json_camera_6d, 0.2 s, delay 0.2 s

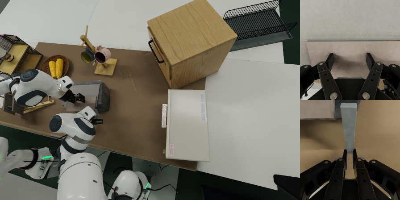R -328 137 902, 16 12 98, 99 -4 -16, 14. L -461 10 912, 15 33 93, 99 -4 -15, 71. Camera 921, -15 -34 -93
{"right": {"position": [-0.328, 0.137, 0.902], "rotation": [-0.016, -0.992, 0.125, 0.987, -0.036, -0.158], "gripper": 0.014}, "left": {"position": [-0.461, 0.010, 0.912], "rotation": [0.012, -0.942, 0.337, 0.988, -0.040, -0.149], "gripper": 0.071}}

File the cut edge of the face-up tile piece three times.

{"right": {"position": [-0.317, 0.150, 0.877], "rotation": [-0.019, -0.990, 0.141, 0.989, -0.040, -0.145], "gripper": 0.000}, "left": {"position": [-0.461, 0.011, 0.915], "rotation": [0.013, -0.942, 0.335, 0.989, -0.037, -0.144], "gripper": 0.070}}
